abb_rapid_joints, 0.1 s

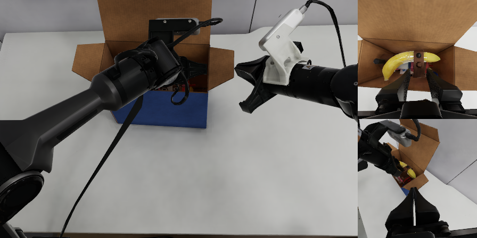R joints 15 78 -52 59 31 -78, 338 -110 277, 52 63 -57, 77 -64 0, 0. L joints -45 108 -91 26 59 -56, 374 42 215, 46 1 -89, 2 -100 0, 39. Camera -11 -21 851, 40 5 -92, 1 -100 -5
T_ROB_R: MoveAbsJ [15.1,77.8,-51.5,59.4,31.1,-77.8], vmax, fine, tool0;
T_ROB_R: g_MoveTo 0.0;
T_ROB_L: MoveAbsJ [-45.4,108.0,-91.0,25.5,59.1,-56.0], vmax, fine, tool0;
T_ROB_L: g_MoveTo 39.1;

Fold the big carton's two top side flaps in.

T_ROB_R: MoveAbsJ [15.1,77.8,-51.5,59.5,31.1,-78.0], vmax, fine, tool0;
T_ROB_L: MoveAbsJ [-47.0,105.5,-93.5,24.4,64.0,-54.8], vmax, fine, tool0;
T_ROB_L: g_MoveTo 38.0;
